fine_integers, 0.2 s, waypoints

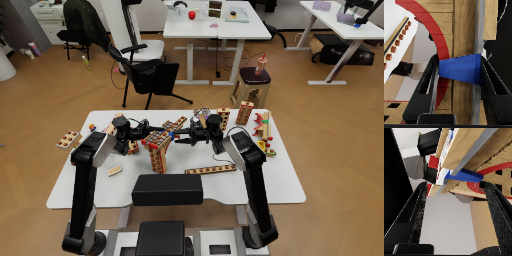R 373 -11 167, -7 100 -2, -1 -2 -100, 61. L 410 58 150, 4 -100 -1, 27 0 96, 38. Camera -86 -54 804, 62 -4 -78, -4 -100 1
37252,-1068,16738,-15862,-478,595,6055,41040,5759,14950,15660,2476,-1770,3845

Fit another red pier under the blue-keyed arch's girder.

37328,-1868,16594,-15914,-401,703,6042,41040,5759,14950,15660,2476,-1770,0
